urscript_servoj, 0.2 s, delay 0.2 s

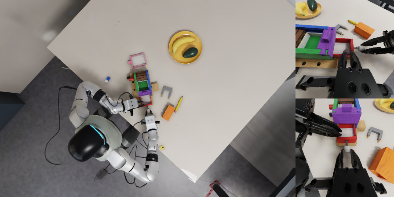R joints -12 -67 46 -20 48 8 15, 249 -87 42, 47 70 -53, 83 -55 1, 18. L joints -33 40 -69 -32 -66 23 54, 259 -28 58, 72 -48 -50, -56 -83 -1, 9. Camera 266 -65 1327, 3 3 -100, 71 -70 0
servoj([-0.2114, -1.1741, 0.8001, -0.3457, 0.8433, 0.1429, 0.2572]) # right
rq_move(200) # right
servoj([-0.5788, 0.6918, -1.2020, -0.5646, -1.1547, 0.4008, 0.9472]) # left
rq_move(228) # left

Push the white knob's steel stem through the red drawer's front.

servoj([-0.2589, -1.1220, 0.8119, -0.3300, 0.8484, 0.1882, 0.2479]) # right
rq_move(214) # right
rq_move(231) # left
